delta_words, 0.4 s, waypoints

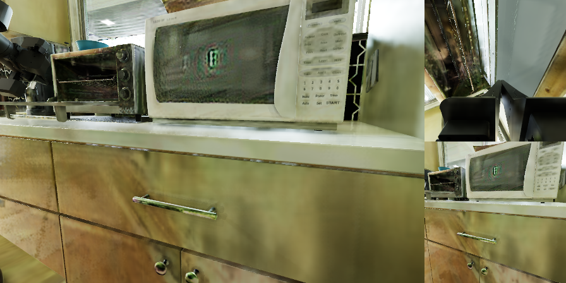R -523 -74 697, 6 49 87, -19 86 -47, 0. Camera 57, 0 16 99, 100 0 0

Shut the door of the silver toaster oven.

R left 23 down 47 near 79 tipnear 2 ccw 1 tipleft 1
